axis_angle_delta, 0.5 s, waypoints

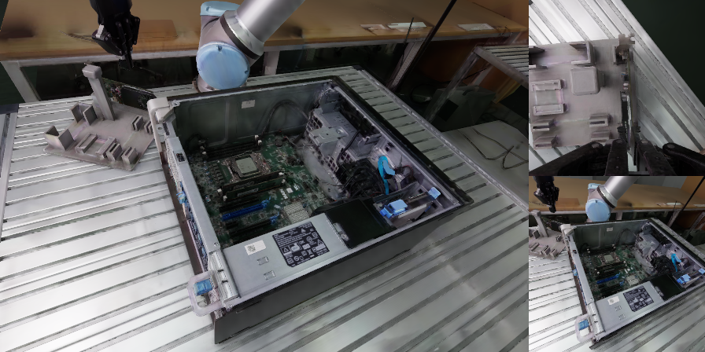R 52 -254 155, 0 0 -100, -77 63 -1, 8. Camera 718 -260 499, -55 37 -75, 42 90 14

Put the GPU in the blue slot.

position: -0.9 -0.4 -2.8; rotation: 0.01 -0.01 1.00 4.2; gripper: 0.9
